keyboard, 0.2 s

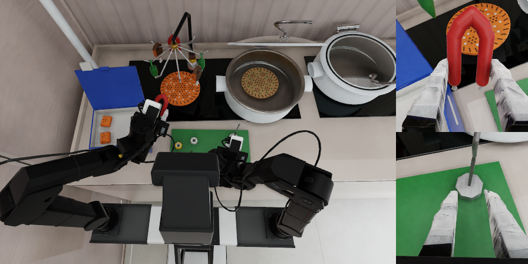R 124 764 262, 22 50 84, 97 0 -25, 31. L -136 602 320, 19 40 90, 93 23 -29, 43. Camera 844, -1 93 37, 100 1 0

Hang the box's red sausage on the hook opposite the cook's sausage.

R> a1 L> d16 r9 i4 q5 l3 x12
